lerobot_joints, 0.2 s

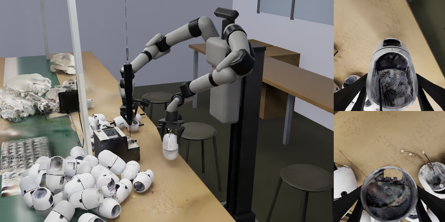R joints -57 39 -67 -81 -24 -28 -72, 435 -144 115, -14 3 -99, 50 86 -5, 69. L joints -60 61 -88 -123 -36 27 -64, 345 173 123, 11 16 -98, -79 62 1, 68. Camera 930 1692 857, -33 -88 -34, -94 35 0
{"right_j1.pos": -56.6, "right_j2.pos": 39.5, "right_j3.pos": -67.2, "right_j4.pos": -81.1, "right_j5.pos": -24.0, "right_j6.pos": -27.7, "right_j7.pos": -71.9, "right_grip.pos": 77, "left_j1.pos": -60.3, "left_j2.pos": 61.0, "left_j3.pos": -88.3, "left_j4.pos": -123.2, "left_j5.pos": -35.5, "left_j6.pos": 26.6, "left_j7.pos": -64.5, "left_grip.pos": 75}

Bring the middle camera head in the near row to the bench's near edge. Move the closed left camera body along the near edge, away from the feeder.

{"right_j1.pos": -55.7, "right_j2.pos": 40.2, "right_j3.pos": -66.7, "right_j4.pos": -81.4, "right_j5.pos": -20.4, "right_j6.pos": -26.6, "right_j7.pos": -71.5, "right_grip.pos": 65, "left_j1.pos": -61.1, "left_j2.pos": 63.3, "left_j3.pos": -88.1, "left_j4.pos": -122.3, "left_j5.pos": -36.5, "left_j6.pos": 21.7, "left_j7.pos": -62.9, "left_grip.pos": 63}
